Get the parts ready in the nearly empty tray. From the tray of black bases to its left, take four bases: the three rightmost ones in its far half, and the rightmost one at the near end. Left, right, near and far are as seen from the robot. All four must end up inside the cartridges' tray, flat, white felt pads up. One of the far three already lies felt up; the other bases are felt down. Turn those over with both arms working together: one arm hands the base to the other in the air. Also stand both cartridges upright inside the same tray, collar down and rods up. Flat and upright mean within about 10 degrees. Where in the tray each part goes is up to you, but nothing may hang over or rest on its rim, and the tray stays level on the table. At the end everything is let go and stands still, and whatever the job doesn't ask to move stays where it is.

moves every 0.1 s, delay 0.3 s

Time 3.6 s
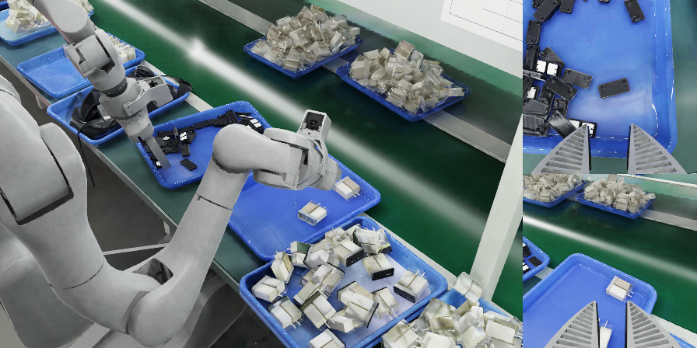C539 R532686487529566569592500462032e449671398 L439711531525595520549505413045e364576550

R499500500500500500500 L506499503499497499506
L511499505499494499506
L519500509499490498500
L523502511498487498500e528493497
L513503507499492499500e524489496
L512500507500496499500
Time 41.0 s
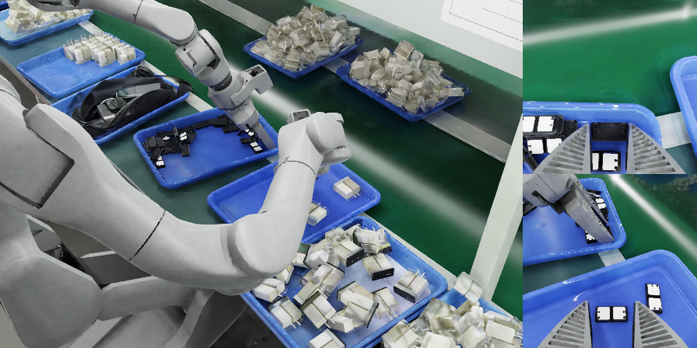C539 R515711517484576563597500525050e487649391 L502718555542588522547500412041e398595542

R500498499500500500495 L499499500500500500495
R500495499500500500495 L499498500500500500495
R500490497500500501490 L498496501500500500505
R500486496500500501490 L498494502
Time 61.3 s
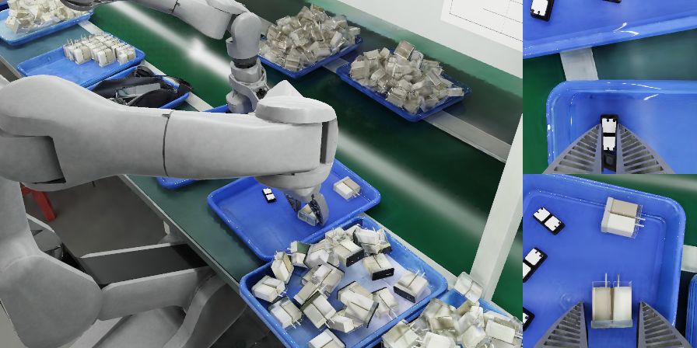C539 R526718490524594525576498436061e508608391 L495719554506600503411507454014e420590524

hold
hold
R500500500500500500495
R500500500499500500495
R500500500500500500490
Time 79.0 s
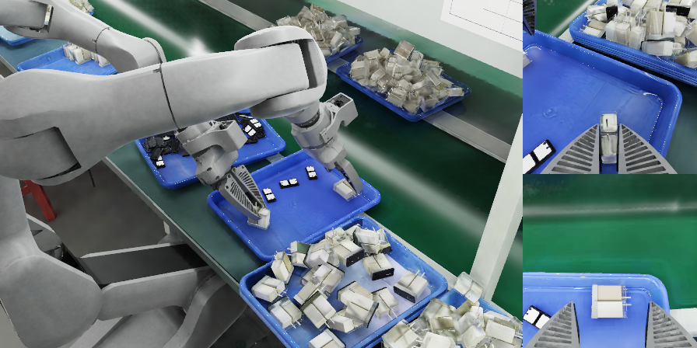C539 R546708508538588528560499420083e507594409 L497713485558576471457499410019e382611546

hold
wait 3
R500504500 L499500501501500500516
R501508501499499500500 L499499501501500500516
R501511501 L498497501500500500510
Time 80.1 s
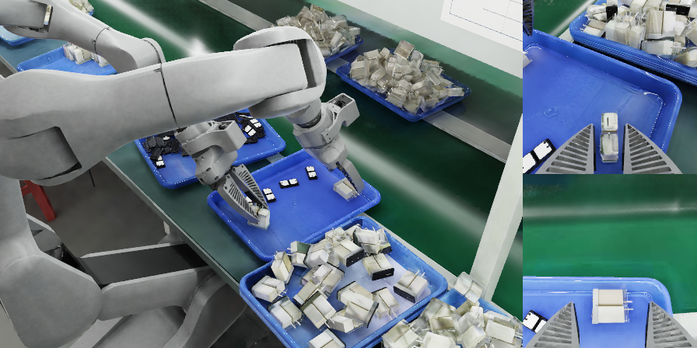C539 R546709509538588528560499420083e506595410 L497713485558576471457499410033e382611547

R500507499 L498493503
R500508499 L498492502
R500508499 L499492503
R500505500 L500495503
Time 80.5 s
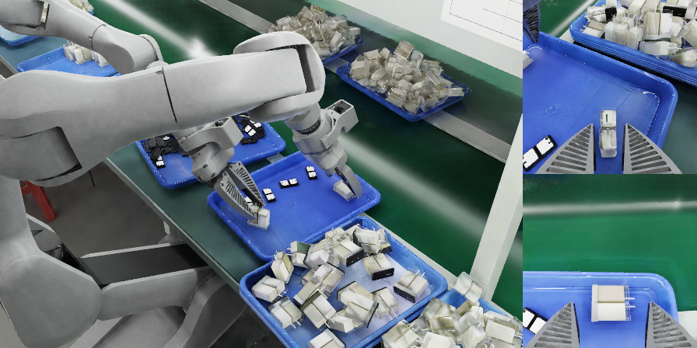C539 R546713509538588528560499420083e506597411 L495711486558577471456499410033e380610547

R500505500 L499495502
R500507500 L498494501
R500506499 L499494502
R500504499 L500495502
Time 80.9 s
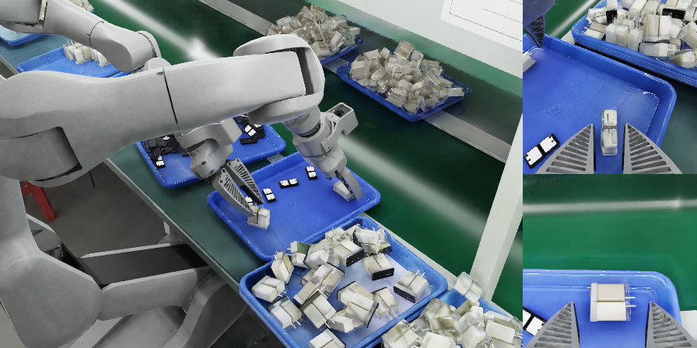C539 R546715509538588528560499420083e506598411 L495709486558577471457499410033e379609548

R500504500 L500495502
R500504500 L500496501
R500503499 L500496501
L500497501
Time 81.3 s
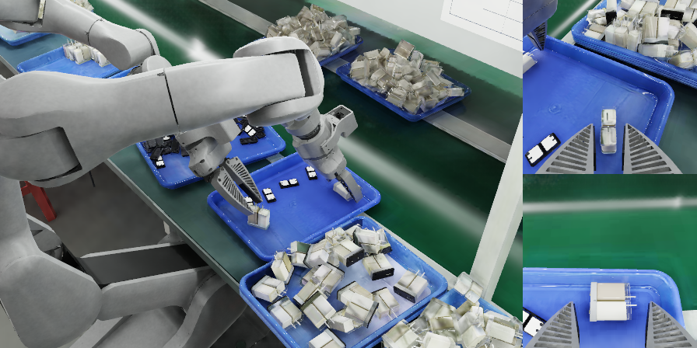C539 R546716509538588528560499420083e506599412 L494708487558577471456499410033e378608548

L501497501
L501497501
L501497501
hold
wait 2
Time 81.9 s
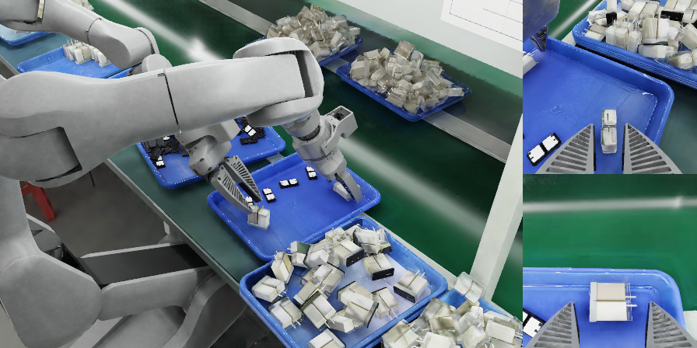C539 R546717509538588528560499420083e506599412 L494708487558577471457499410033e378608548

R500500500500500500495
R500500500500500500495
R500500500500500500490
R500500500500500500490
R500500500500500500490
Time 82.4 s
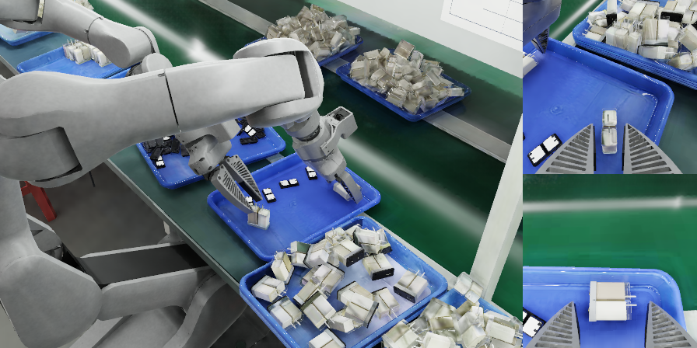C539 R546717509538588528561499420080e506600412 L494707487558576471457499410033e378608548

R500500500500500500490
R500500500500500500490
R500500500500500500490
R500500500500500500490
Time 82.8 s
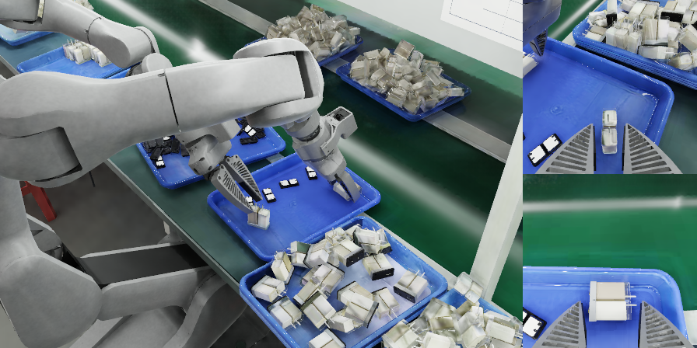C539 R546717509538588528561499420060e506600412 L494707487558576471457499410033e378608548

R500500500500500500490
R500500500500500500490
R500500500500500500490
R500500500500500500490
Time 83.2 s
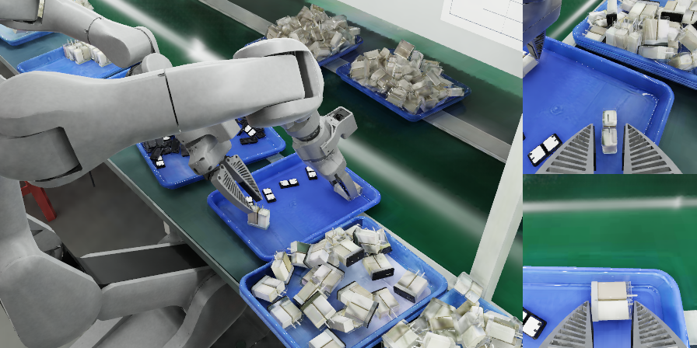C539 R546717509538588528561499420046e506600412 L494707487558576471457499410033e378608548

R500499500500500500495
R500499500500500500495 L499499500
R499498500500500500495 L498498501
R498497498500500500505 L497496502
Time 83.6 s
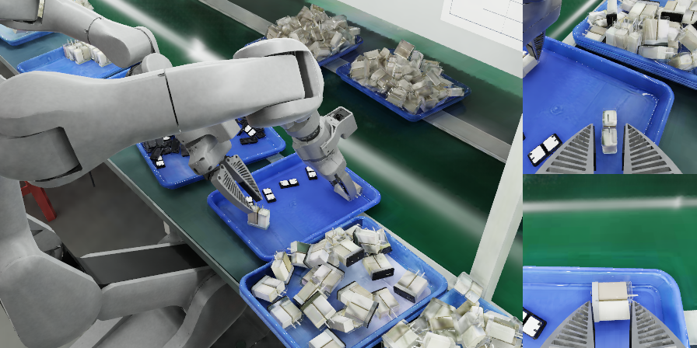C539 R546717509538588528561499420043e506600412 L494707487558576471457499410033e378608548

R497495497 L497494501
R499489497 L496492502
R500483498 L495491503
R500473498500499499500 L497490504499500501500
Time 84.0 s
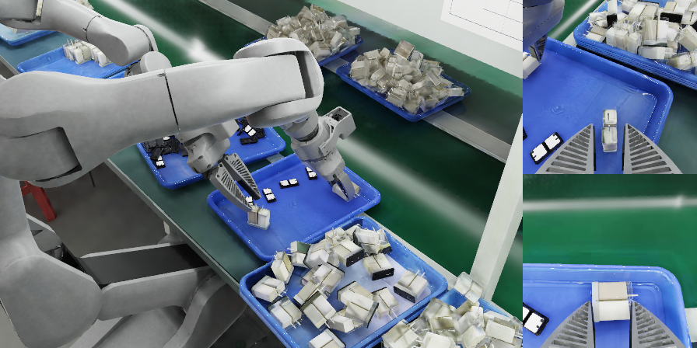C539 R545717509538588528561499421043e506599411 L493706487558576471457499410033e377607548

R499464499 L499489505498499501500
R500469500500499499500 L500491505498499501500
R497476500502492496500 L500492505496499502500
R493480498502485493500 L502490507495499502500
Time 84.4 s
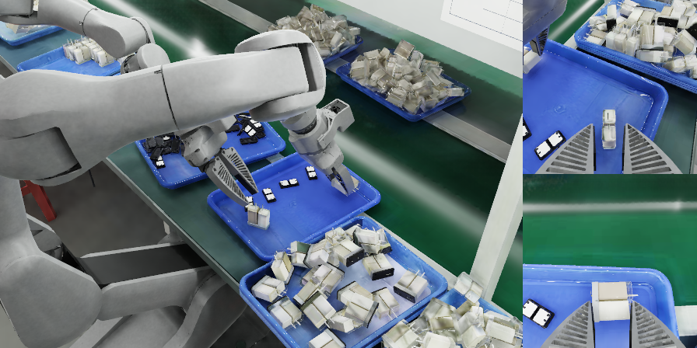C539 R544710507538588528562498421043e507595409 L492702488557577471457498410033e375604549

R493484497502483492500 L504488509495499502500
R493485499503484492500 L505488509494499503500
R493487498503484493500e502496473 L506489509494498503500
R493487499503484493500e501498473 L506489508494498503500
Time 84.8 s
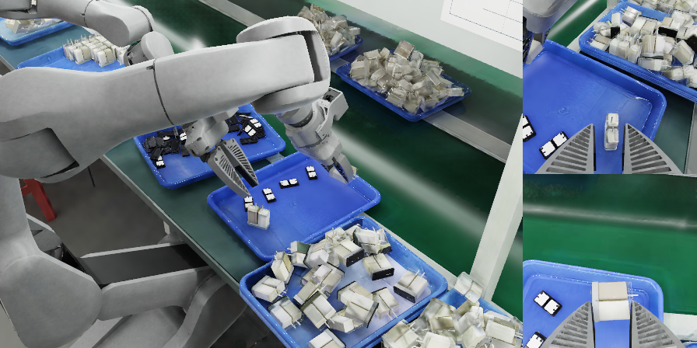C539 R542702506540585535573494432043e508588402 L492698490556576467458491410033e374602550

R492490495502484493500 L505489507494499503500
R492490496502483492500 L506489508494499503500
R493487498503483492500 L506489507494499502500e504500499
R493487498503484493500 L507489507494499502500e504501499
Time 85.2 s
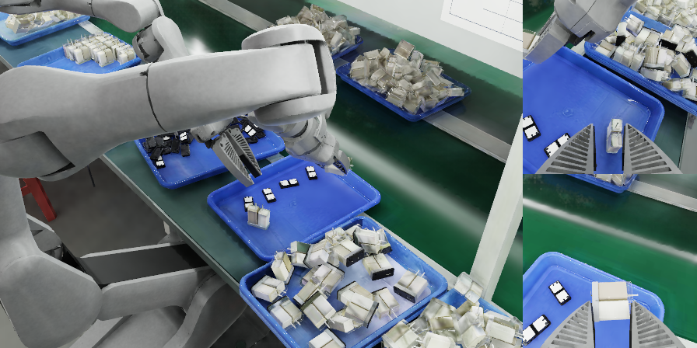C539 R539697506539579548586487451043e509586393 L494694493553575461461481410033e375599550

R493487498503484493500 L504493506494499504500
R493486499503484492500 L504492506494498504500
R494486499503484492500 L506489506494498503500
R494486499503484492500e495503476 L506489507494499502500
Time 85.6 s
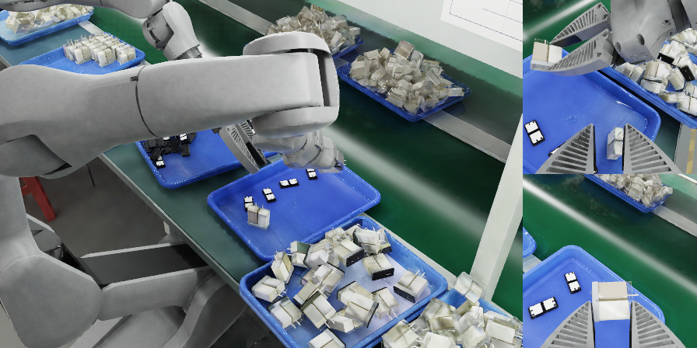C539 R535694504534573559594477474043e508584383 L497689496551573455463472412033e377598550

R494487498503484492500e495505475 L506488507494499502500
R494490495502484493500 L506489507494499503500
R494489497502484493500 L506489506493499503500
R496485499503484492500 L506489507493499503500
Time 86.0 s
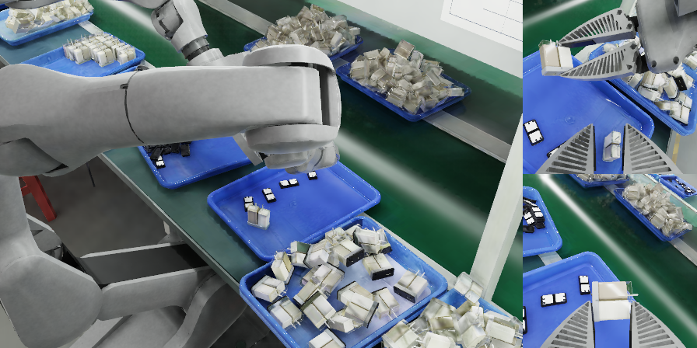C539 R531690503525567570594465500043e506583374 L499684499549571449466462414033e380596549

R496486499503484492500e493509479 L505489507494498503500
R496486499503484492500e493514479 L506490507495498503500
R496490496503485492500 L505489506494499503500
R495491496503485493500 L506489506494499503500
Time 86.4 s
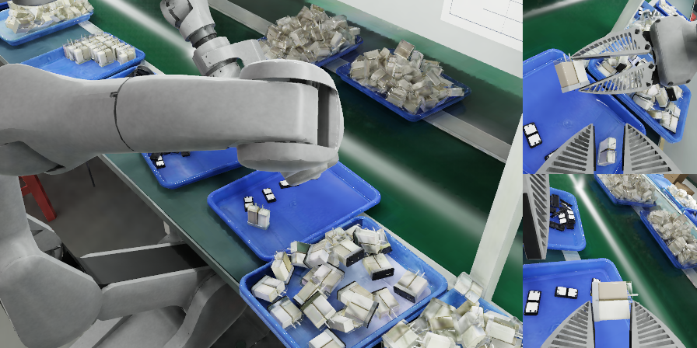C539 R527687502515563576588456520043e504584367 L501680502547568444469453417033e383594548

R495490497503484493500 L506491508494499503500
R495488498503484492500e496511492 L506491508494499503500
R494489497502484492500e497512493 L506490508495499503500
R495492495502485493500 L505490507495499503500
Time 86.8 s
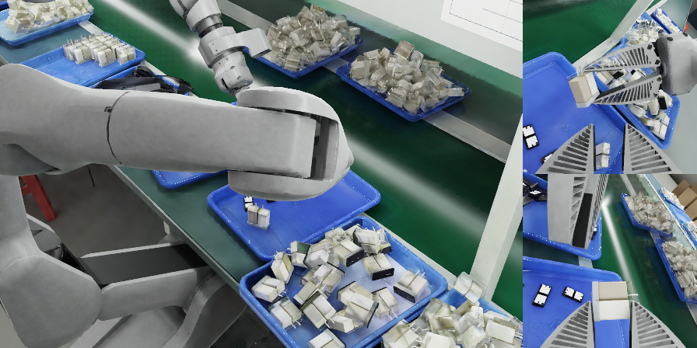C539 R524683501503559580575446538043e502587362 L503675504545565439473444421033e388592547

R494492496502484492500 L505491507495499503500
R493491497502483492500 L505492507495499502500
R492491498502483492500 L505492505495499502500
R492491497502483492500 L504494505496499502500
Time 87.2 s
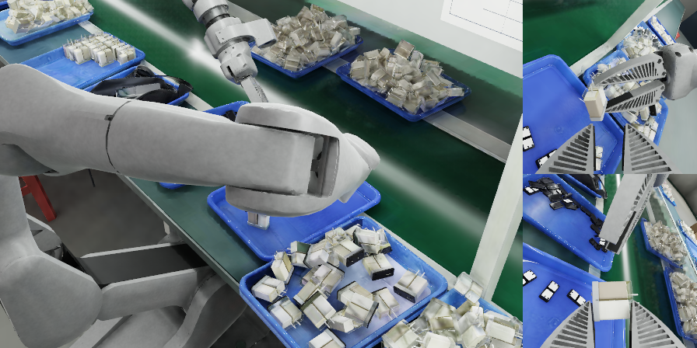C539 R521679499490558581557436552043e502590361 L505671507544561434477437426033e394590544

R493493498502486494500 L503495504497499502500
R495494499502488495500e504506509 L502497504
R497497500501494497500e502506505 L501499502
R499502499
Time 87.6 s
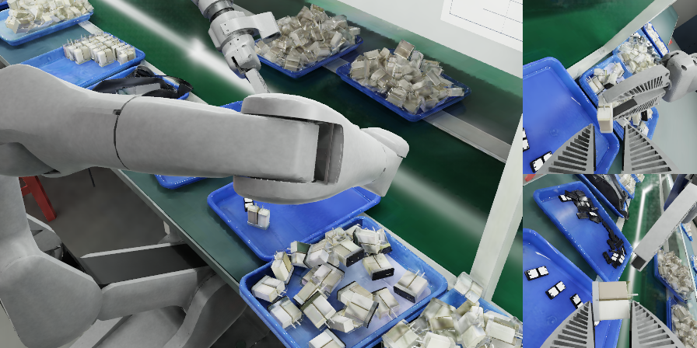C539 R517676497477557579535429561043e503590364 L507667509543557430480431431033e399588542

hold
L500502501
L500502500
hold
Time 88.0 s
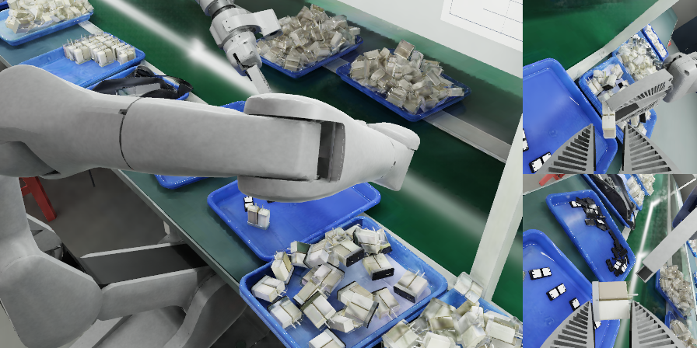C539 R516675498473557578528427563043e504591366 L507666510543557430480430431033e401587541

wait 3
L502504496499500500500
L505507492
L508511488
L509510486
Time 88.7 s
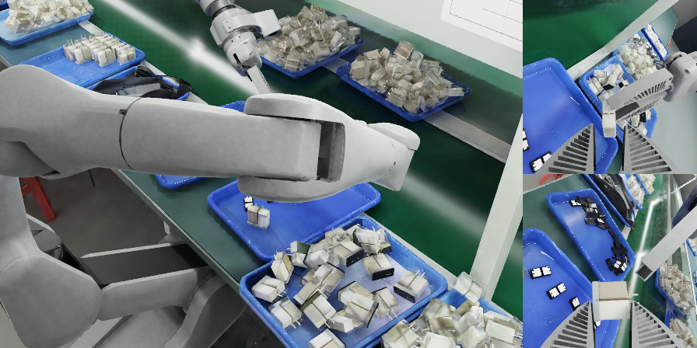C539 R516675498473557578528427563043e504591366 L507667509543557430480430431033e401588540

L508508487
L506506490
L505505492
L505504493
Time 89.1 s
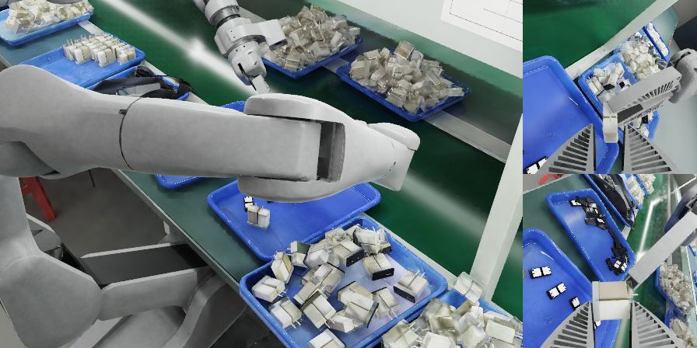C539 R516675498473557578528427563043e504591366 L510671506542557430481430431033e403590539

L504503495
L503502495
L503502495
L503502495
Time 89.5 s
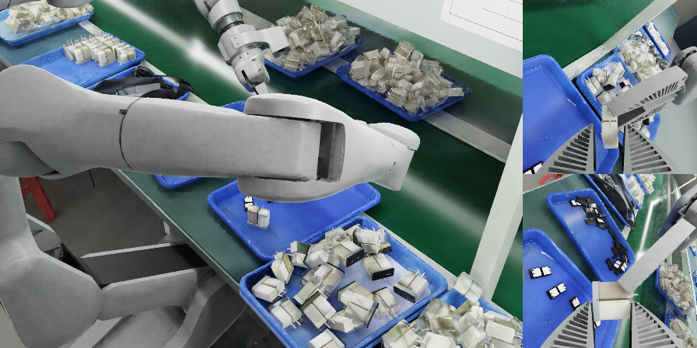C539 R516675498473557578528427563043e504591366 L511673503542557430481430431033e404591538

L503502495e505500496
L504502495e505499496
L504498499
L503497500
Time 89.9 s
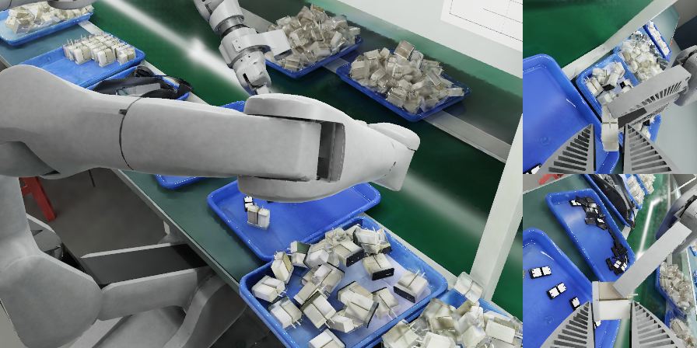C539 R516675498473557578528427563043e504591366 L512674501542557430481430432033e405592538

hold
hold
hold
hold
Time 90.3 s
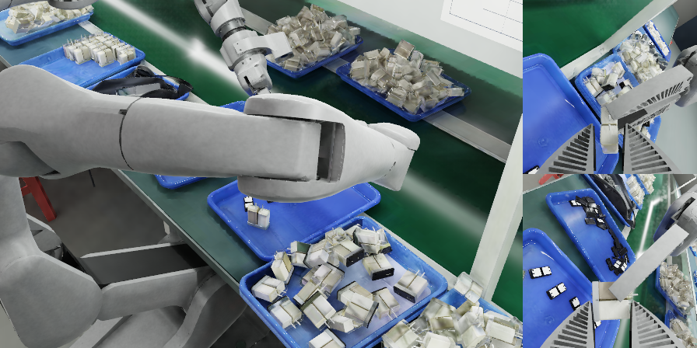C539 R516675498473557578528427563043e504591366 L513674501542557430481430432033e406592537

L501499499499500500495
L500499499499500500495
L500500500499500500490
L500500500500500500490
L500501501500500500490
L500499499499500500490
L500499500499500500490
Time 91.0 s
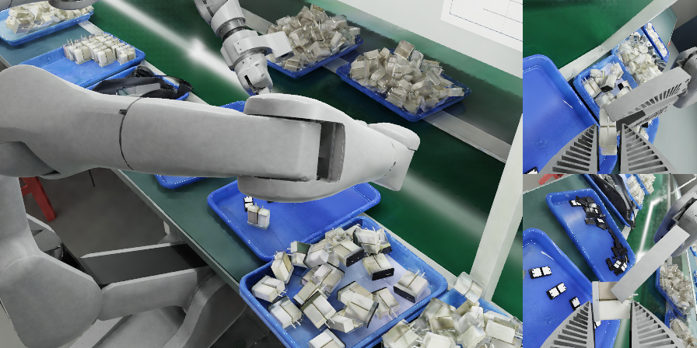C539 R516675497473557578528427563043e504591366 L513674500543556429481429432023e406592537

L500500500500500500495
L500500500500500500495
L500500499500500500495
R500499499500500500514 L500500500500500500505
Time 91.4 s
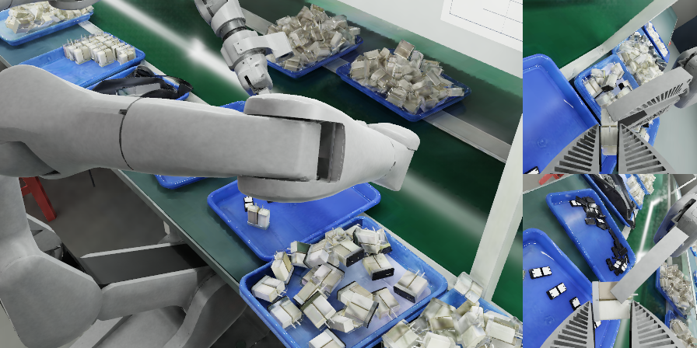C539 R516675498473557578528427563043e504591366 L513674501543556429481429432019e406592537

R500499499500500500514 L499501501
R500499499500500500510 L499502503
R500499499 L498504506
R500498499 L497510510502500500500
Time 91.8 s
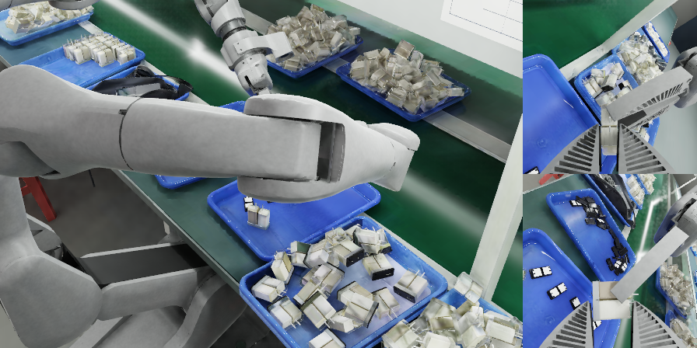C539 R516675497473557578528427563050e504591366 L513674500543556429481429432019e406592537

R500498498 L496513512503501499500
R501498498 L498518506508503496500
R500497498 L500522500512504494500
R500497497 L501522493515506492500
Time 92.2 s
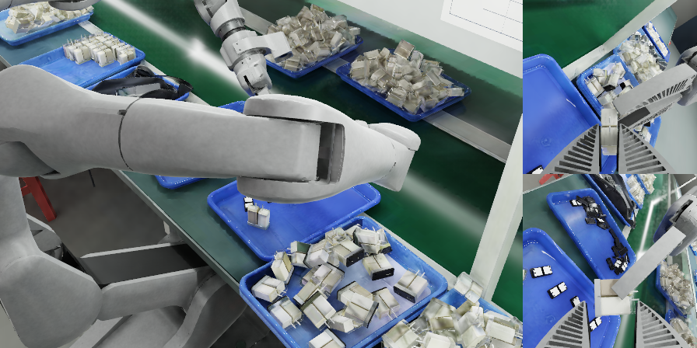C539 R516675497473557578528428563055e504591366 L512676503543556429480430432019e406592537

R501496496 L502523491516507492500
R501495494 L502522489516507492500
R501494494 L503522489516506491500
R503493492 L502522490516507491500
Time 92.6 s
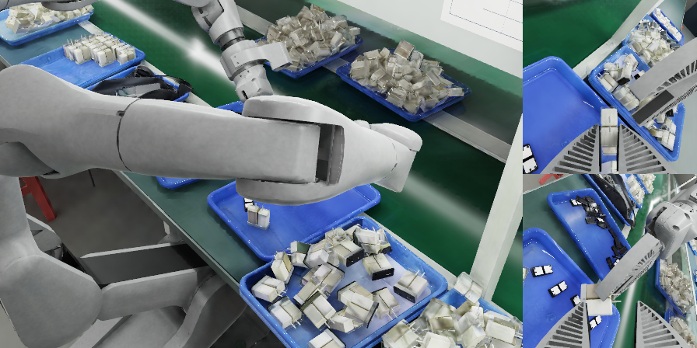C539 R517674496473557578528428563055e504591365 L513684502544564437469445422019e402594540

R503492490 L501523489516507492500
R507491486 L502523489516507492500
R510490484499500498500 L502524488516507491500e495516501
R513490482499501497500 L502526489514506492500e497519500
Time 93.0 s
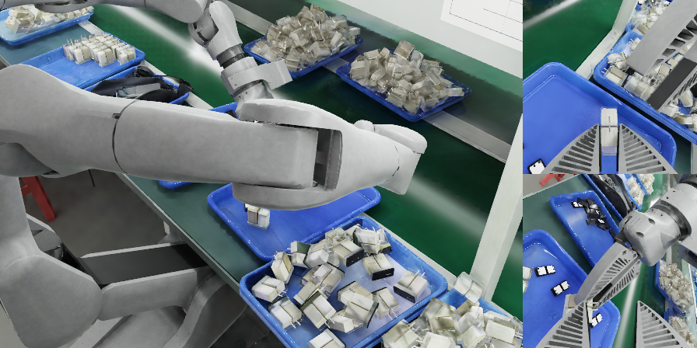C539 R518672493473557577528428563055e502591362 L515693498548573451454473415019e398597542

R514489482499501497500 L500530489511505495500
R515490480499501497500 L499528493507503497500
R516490481499501497500 L500523495503501498500
R516491482499501497500 L499518498
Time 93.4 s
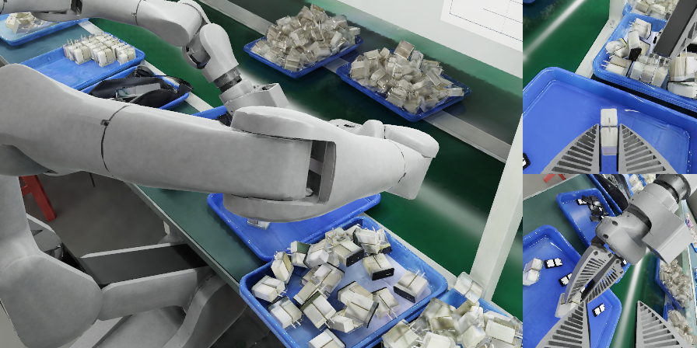C539 R522669486475559577527428564055e500590359 L516701495552576461446494416019e397601543

R514493484499501497500 L499513499
R510494488 L500509501
R508495491500500498500 L500507501
R507497492 L500506501
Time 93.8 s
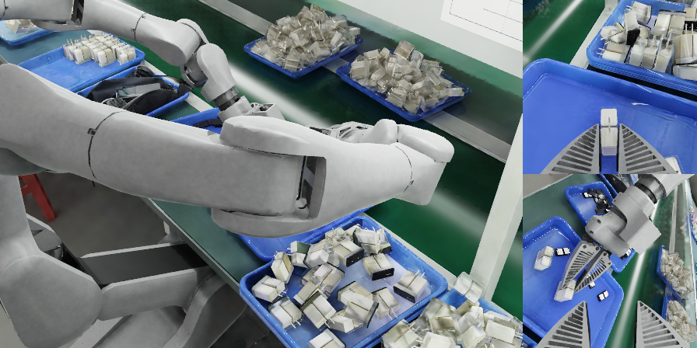C539 R528667478478562575525429566056e498590354 L516709493553576463444499417019e397605542

R506497492499501499500 L499505500
R504498493 L499504500
R503496497e499494499 L499504500
R503497497500500499500e500494500 L499504501
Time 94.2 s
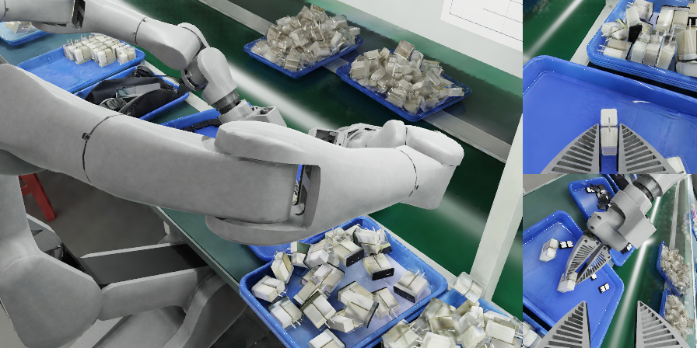C539 R531665474480563575524429566056e497590353 L517711493553576464445499417019e398606541

R504493500 L499504501
R504494499 L500504501
R503496497500500499500 L500504501
R501497499 L499503500
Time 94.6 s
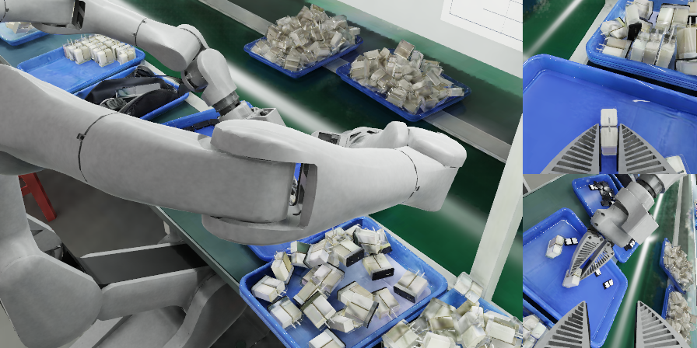C539 R532666472481564574524430567056e496589352 L516712493553576464445499417019e398607541

L499502500
L499502501
L499502501
L499502500
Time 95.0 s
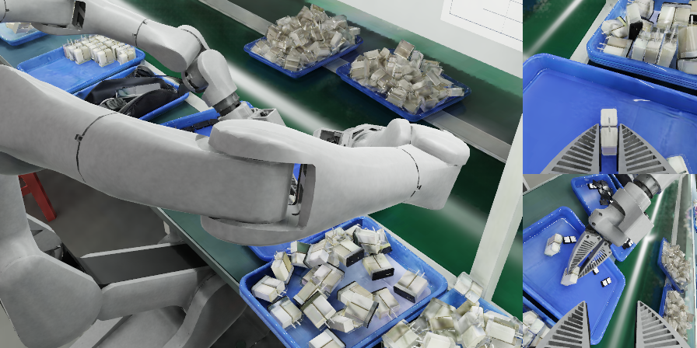C539 R533664472482564575523429567056e496589352 L517712493553576464445499417019e398607541

hold
hold
hold
hold
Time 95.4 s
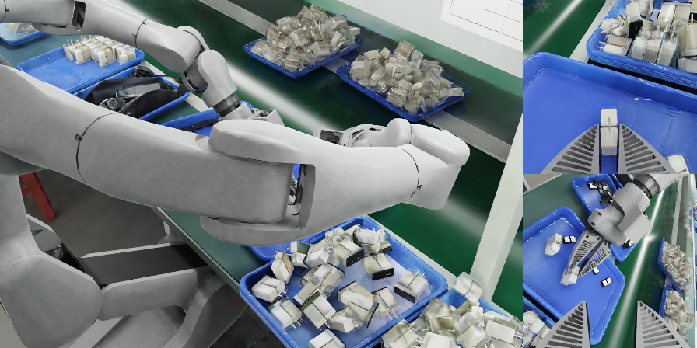C539 R533664472482564575523429567056e496589352 L516713493553577464445499417019e398607541

L500499500500500500516
L499498501500500500516
L498496502500500500510
L498495503
L496489505
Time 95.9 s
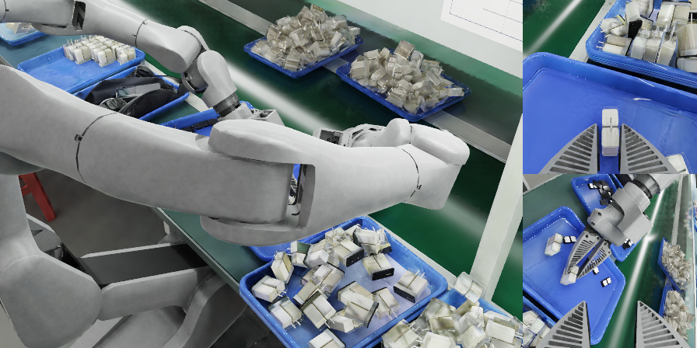C539 R533664472482564575523429567056e496589351 L516713493553577464444499417028e398607541

L493485506
L488472511
L484463514
L482454518
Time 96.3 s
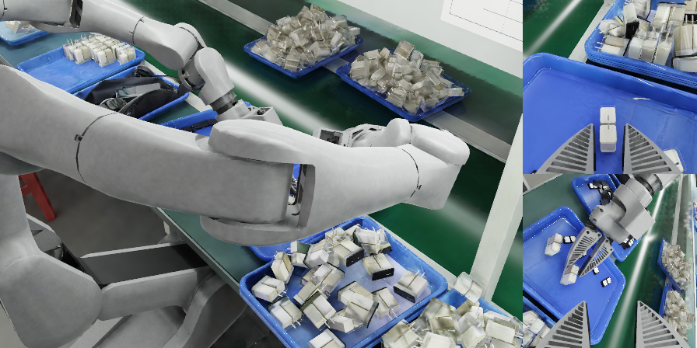C539 R533664472482564575523429567056e496589351 L514710493553577463444499417033e396605542

L479451518
L482457517e473483509
L486465514e478489506
L490485508
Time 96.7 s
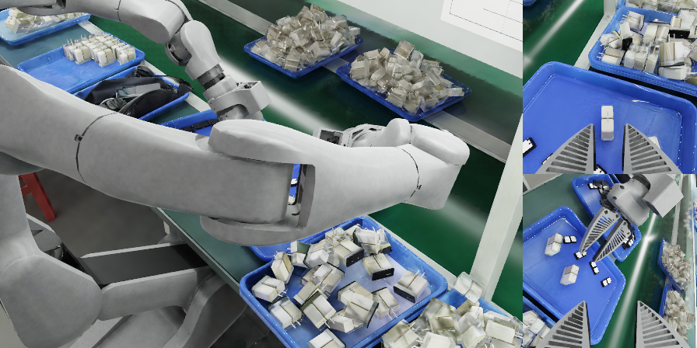C539 R533664472482564575523429567056e496589351 L508696498553576463444499417033e387598547

L495497503
L499498501
L500498501
L500498500
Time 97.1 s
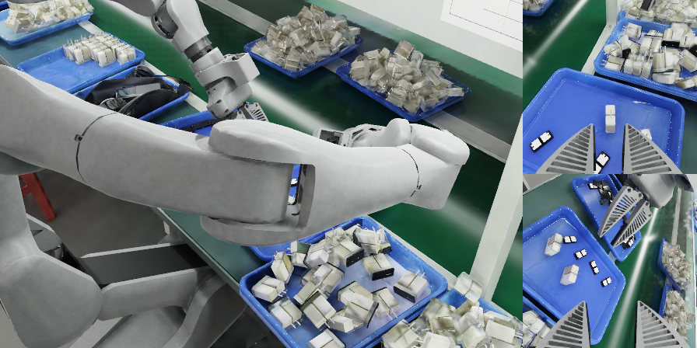C539 R533664472482564575523429567056e496589351 L503685502553577464444499417033e380593549

L500498500
hold
hold
hold
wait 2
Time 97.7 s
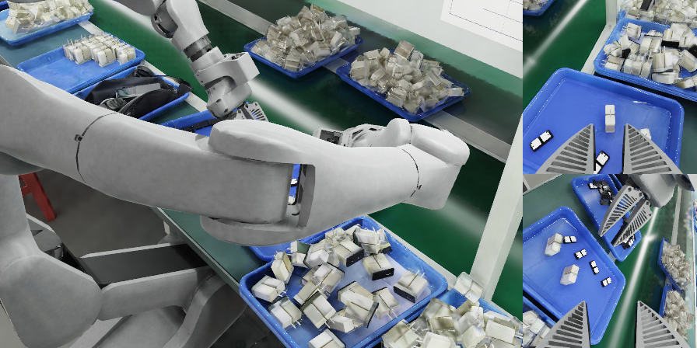C539 R533664472482564575523429567056e496589351 L503685502553577464444499417033e380593549

hold
hold
hold
hold
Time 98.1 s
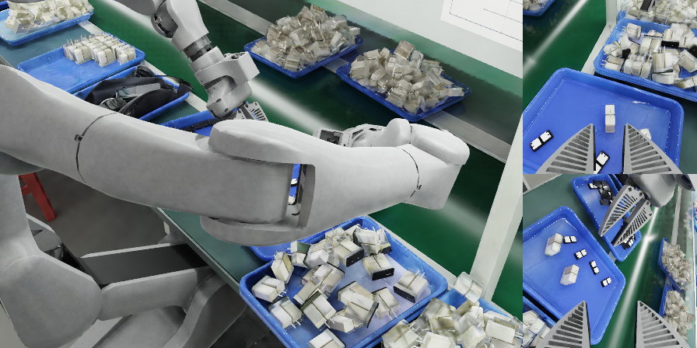C539 R533664472482564575523429567056e496589351 L503685502553577464444499417033e380593549

hold
hold
hold
hold
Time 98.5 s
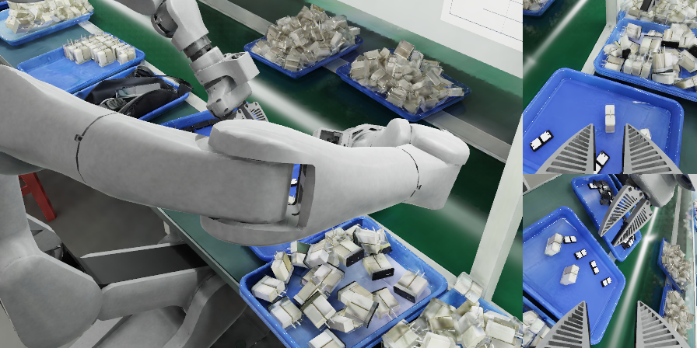C539 R533664472482564575523429567056e496589351 L503685502553577464444499417033e380593549

hold
